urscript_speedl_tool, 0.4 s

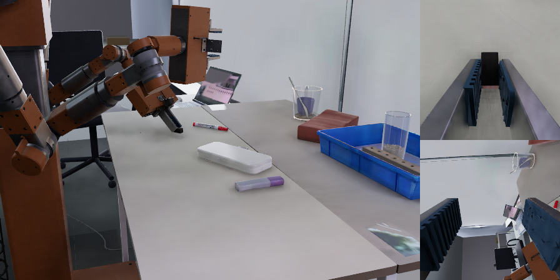R 10 89 1031, 47 5 88, -7 100 -2, 52. L -112 365 1291, 60 73 -33, -48 0 -88, 14. Camera 401, 0 30 95, 100 0 0

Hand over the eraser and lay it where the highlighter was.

speedl(in_tool([0.000, 0.000, 0.000, 0.00, 0.00, 0.00]), a=5) # right
rq_move(108) # right
speedl(in_tool([-0.009, -0.001, 0.011, 0.00, 0.00, 0.00]), a=5) # left
rq_move(255) # left
